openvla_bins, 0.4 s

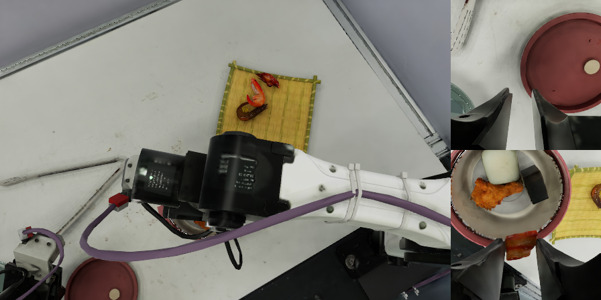R -12 68 564, -21 12 97, 11 -98 14, 32. L -319 258 650, 12 -15 98, 96 26 -7, 22. Camera 775, 1 -27 -96

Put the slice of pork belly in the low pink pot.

128 137 166 104 159 121 75 128 128 128 128 128 128 62
